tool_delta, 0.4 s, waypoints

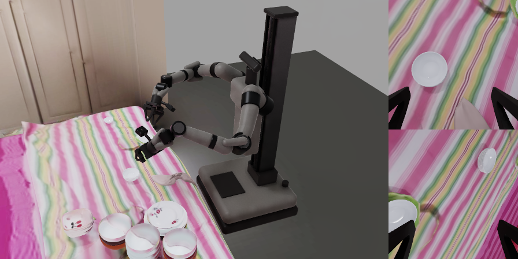R -225 1098 1682, -24 73 -64, -26 -68 -68, 89. L -232 1109 1419, -50 75 44, 66 0 75, 89. Base. Camera 1258, 0 56 83, 100 0 0

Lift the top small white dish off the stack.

R500500500500500500499 L500500500500500500501 B520497500
